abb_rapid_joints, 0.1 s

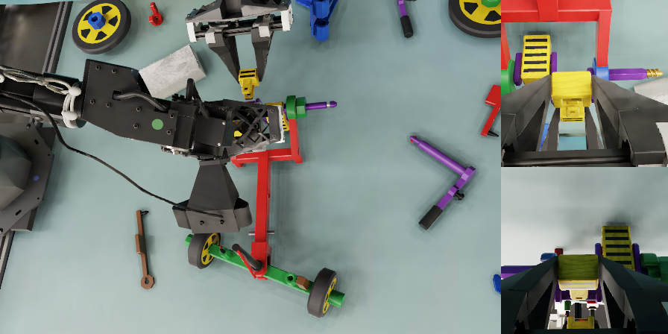R joints -30 49 -37 31 97 54, 155 18 72, -58 -1 -81, 5 -100 -2, 27. L joints -5 25 -5 23 75 73, 40 11 109, 41 4 -91, -8 100 0, 27. Camera -244 -205 707, 34 29 -89, 10 -96 -27
T_ROB_R: MoveAbsJ [-29.5,49.1,-37.0,31.0,96.8,54.5], vmax, fine, tool0;
T_ROB_R: g_MoveTo 27.0;
T_ROB_L: MoveAbsJ [-5.5,24.7,-5.2,22.7,75.1,72.8], vmax, fine, tool0;
T_ROB_L: g_MoveTo 27.1;

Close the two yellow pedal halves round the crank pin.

T_ROB_R: MoveAbsJ [-29.0,48.9,-36.5,30.8,96.8,54.7], vmax, fine, tool0;
T_ROB_R: g_MoveTo 15.4;
T_ROB_L: g_MoveTo 15.4;
